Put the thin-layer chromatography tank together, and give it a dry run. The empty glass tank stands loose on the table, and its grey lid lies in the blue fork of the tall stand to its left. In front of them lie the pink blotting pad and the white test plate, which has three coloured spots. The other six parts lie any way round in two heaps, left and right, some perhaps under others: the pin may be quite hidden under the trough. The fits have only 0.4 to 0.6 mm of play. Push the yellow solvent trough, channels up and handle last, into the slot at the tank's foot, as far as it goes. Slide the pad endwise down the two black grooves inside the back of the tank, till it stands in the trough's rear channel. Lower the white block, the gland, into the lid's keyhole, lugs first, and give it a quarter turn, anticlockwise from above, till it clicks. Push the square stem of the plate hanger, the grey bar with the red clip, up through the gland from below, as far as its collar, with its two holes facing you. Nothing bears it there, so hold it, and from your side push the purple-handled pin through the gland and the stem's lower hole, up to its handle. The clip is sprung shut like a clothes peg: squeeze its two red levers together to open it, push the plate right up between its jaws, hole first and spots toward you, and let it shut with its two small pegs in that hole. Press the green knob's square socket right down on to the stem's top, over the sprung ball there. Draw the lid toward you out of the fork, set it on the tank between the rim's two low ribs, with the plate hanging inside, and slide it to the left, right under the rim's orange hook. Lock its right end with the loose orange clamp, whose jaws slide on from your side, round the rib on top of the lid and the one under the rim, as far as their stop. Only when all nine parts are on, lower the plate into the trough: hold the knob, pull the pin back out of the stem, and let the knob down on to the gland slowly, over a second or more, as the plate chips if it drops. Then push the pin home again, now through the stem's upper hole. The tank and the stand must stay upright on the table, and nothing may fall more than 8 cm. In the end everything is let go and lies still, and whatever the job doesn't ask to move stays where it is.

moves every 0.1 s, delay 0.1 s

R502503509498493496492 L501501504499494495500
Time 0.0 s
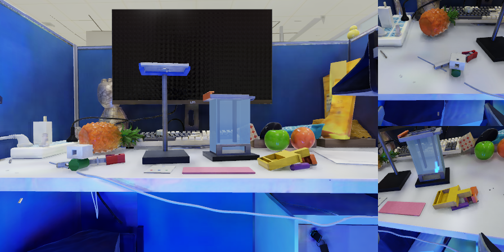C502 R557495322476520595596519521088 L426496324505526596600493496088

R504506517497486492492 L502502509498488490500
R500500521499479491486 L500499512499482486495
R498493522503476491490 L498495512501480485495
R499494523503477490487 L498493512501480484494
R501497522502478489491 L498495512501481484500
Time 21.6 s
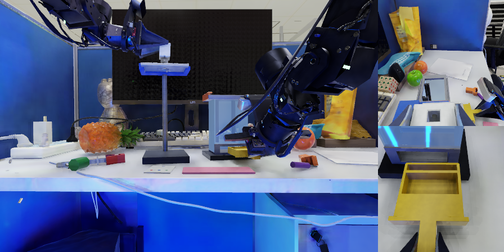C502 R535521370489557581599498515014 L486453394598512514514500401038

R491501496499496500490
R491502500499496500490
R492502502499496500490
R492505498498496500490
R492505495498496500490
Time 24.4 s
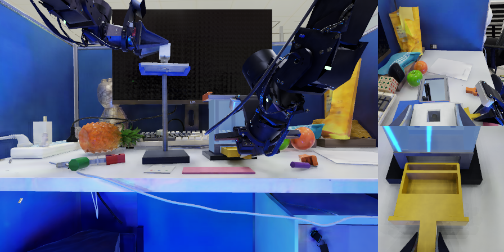C502 R531521372490558581599499513014 L486453394598512514514500401038

hold
R500499502
R500499503
R500500504
R500501505
R499501506
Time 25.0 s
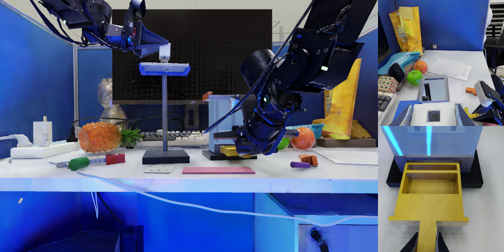C502 R530521374490558581599499513014 L486453394598512514514500401038

R499500506
R499500506
R498499507
R498499504
hold
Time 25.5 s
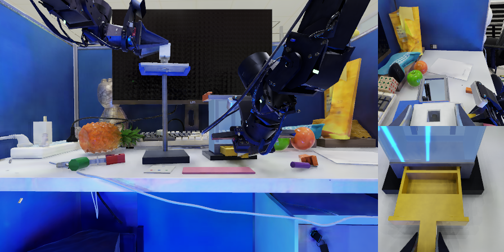C502 R530521376491558581599499512014 L486453394598512514514500401038

hold
hold
R499499508
R498500516
R498500520
R498499519
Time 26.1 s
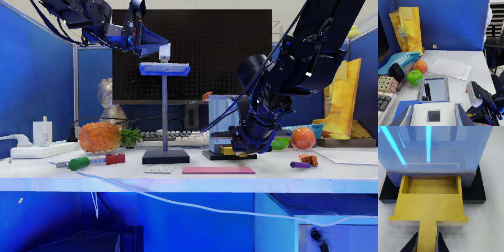C502 R529521381490558581599500513014 L486453394598512514514500401038

R498499512
R499499510
R499500510
R499500509
R499499508
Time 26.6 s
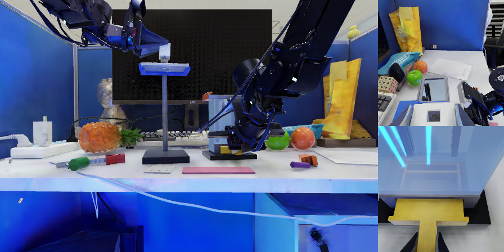C502 R528521387490558581599500513014 L486453394598512514514500401038

R499499506
R499499506
R499499507
R499499507
R499499504
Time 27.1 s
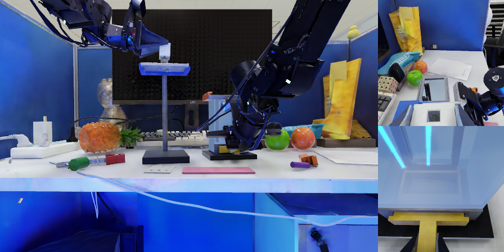C502 R528521390490558581599499513014 L486453394598512514514500401038

hold
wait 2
R500499501501499501519
R500499501501499501519
R500500501500500500514
R501502499
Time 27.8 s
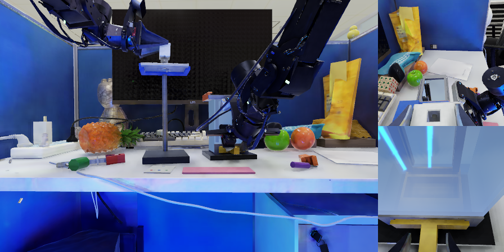C502 R528520391489557581599500514031 L486453394598512514514500401038

R501503498
R502503498
R501502499
R501502499
hold
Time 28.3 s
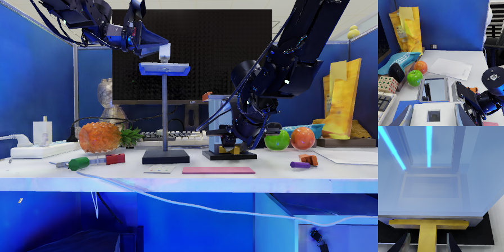C502 R528521391489558581599500513032 L486453394598512514514500401038

R502493489
R503486478
R503483478500495499500
R501485482499489498500
R500494484496483496509
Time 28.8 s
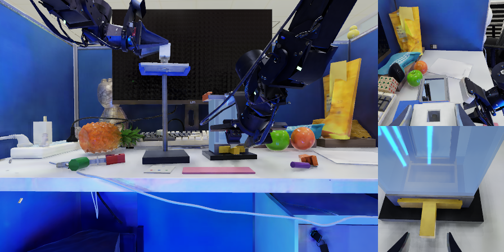C502 R529517384487559580599499517032 L486453394598512514514500401038

R501497486495480494509
R500499487495479494510
R500499486495479494506
R500499486495478494508
R500498486495478494506
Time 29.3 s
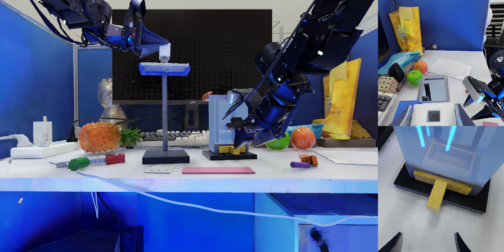C502 R532517377470568567588492547047 L486453394598512514514500401038

R500497487495478494508
R499497486495478494506
R499498485495478495508
R500498485495478495506
R500497485495478495507
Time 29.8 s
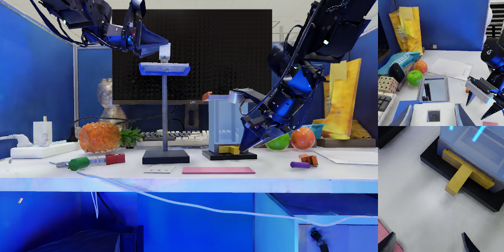C502 R534517372460576552570489570059 L486453394598512514514500401038

R500499484494478495500
R500501483493478495500
R500501482493478495500
R501501482494478495500
R501501482494478496500
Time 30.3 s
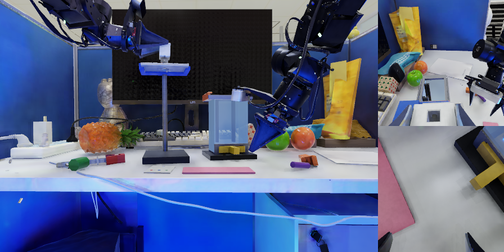C502 R536516366455584529540490591064 L486453394598512514514500401038

R501500483494480496500
R500499484494482497500
R499499486495485498500
R499499486495486499500
R500499487495487499500
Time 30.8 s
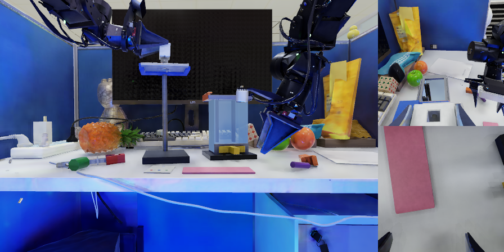C502 R537516362456589513517494598064 L486453394598512514514500401038

R500499487495487498500
R499499490496490499500
R499499493497495500500
R499499495498498501500
R498499496
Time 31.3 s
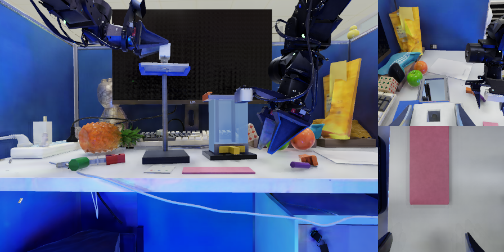C502 R538516359458591504503497600064 L486453394598512514514500401038

R498499497
R498499497
R498498498
R498499498
R498499499
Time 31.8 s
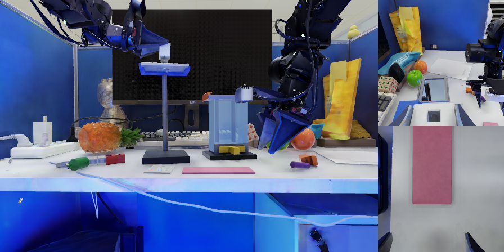C502 R538516359458591503503498600064 L486453394598512514514500401038

hold
hold
hold
hold
R493509501
R486518501
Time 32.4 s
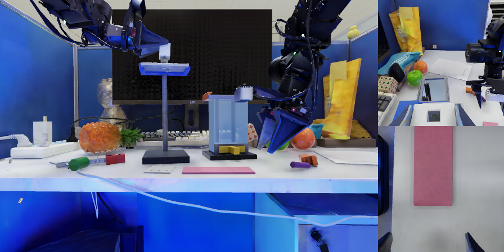C502 R537516359457590502503498600064 L486453394598512514514500401038

R484521501
R486519502
R490515504
R492513503
R495509502
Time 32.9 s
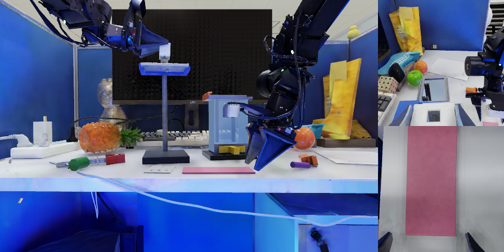C502 R530525359456590502502499600064 L486453394598512514514500401038

R498506501
R501503501
R501503501
R501503501500500499473
R501503501500500499473
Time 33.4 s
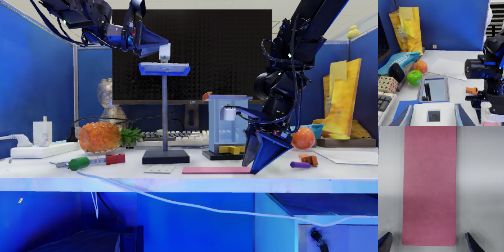C502 R530525359456590502502499600058 L486453394598512514514500401038

R501503501500500499485
R502503501500501499490
R502503501500501499491
R502503501500500499491
R502503501
R502503501
R502498500
R501492499
R501485499
R501478499
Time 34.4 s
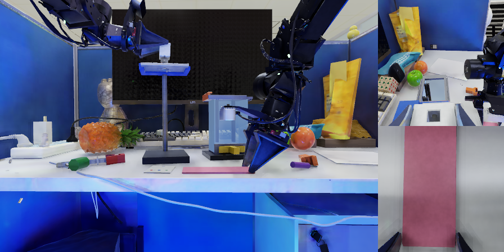C502 R530525359457590502502499600047 L486453394598512514514500401038

R500480499
R497485499
R497490498
R497490499
R496490499
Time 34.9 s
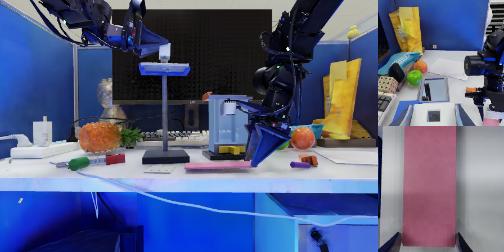C502 R531522359459591501503500600047 L486453394598512514514500401038

R496490499
R497492500
R497495500
R498497500
R498498500
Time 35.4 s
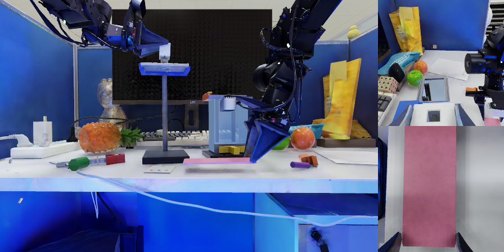C502 R530520359457590501502500600047 L486453394598512514514500401038

hold
hold
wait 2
R500496502505496496490
R501491505510491491490
R502489508513487487490
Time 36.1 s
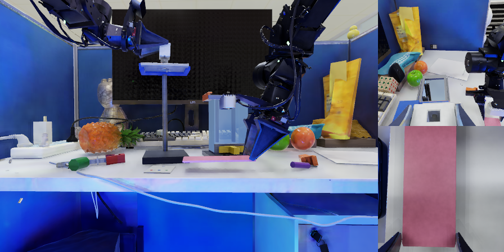C502 R529518359460591504498494600047 L486453394598512514514500401038

R503490508513486487490
R504489508513487486490
R504485509513487486490
R504481511514487486490
R505479511514487486490
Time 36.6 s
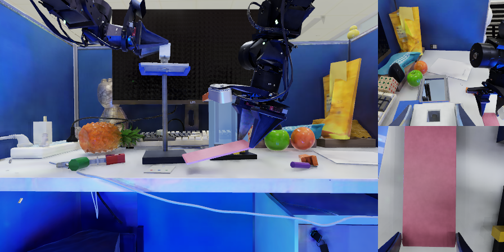C502 R529512363473595516476478595047 L486453394598512514514500401038

R505477512513487486490
R504475512513487486490
R505473512513487486490
R505471512514487486490
R506468513514487486490
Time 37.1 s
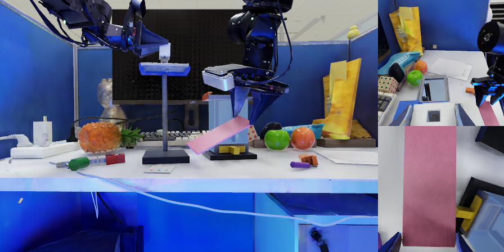C502 R529499368485594531452465581047 L486453394598512514514500401038

R505466513514487485490
R505463513514488485490
R505462513513488485490
R506461513513488485490
R507460514514488485490
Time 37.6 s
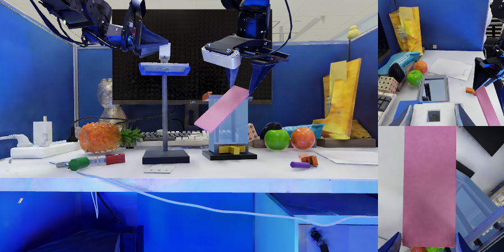C502 R529482374493587548430461560047 L486453394598512514514500401038

R506460514514487485490
R505459516514487485490
R504460517514488485490
R504462517514488485490
R504466520514488485490
